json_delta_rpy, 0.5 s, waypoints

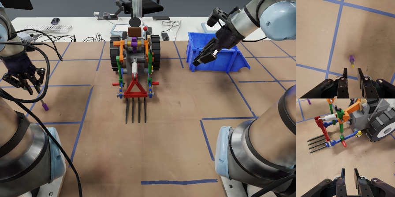R 431 -221 207, 23 53 -81, 92 -39 1, 22. L 391 407 114, 0 1 -100, 24 -97 -1, 23. Camera -127 -1 562, 71 -5 -70, -5 -100 1

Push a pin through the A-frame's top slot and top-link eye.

{"right": {"position": {"x": 0.0, "y": 0.2, "z": 0.2}, "rotation": {"roll": -0.1, "pitch": -0.1, "yaw": 0.1}, "grip": 0.24}, "left": {"position": {"x": 0.3, "y": -3.3, "z": -63.4}, "rotation": {"roll": -0.9, "pitch": -0.7, "yaw": -11.3}}}
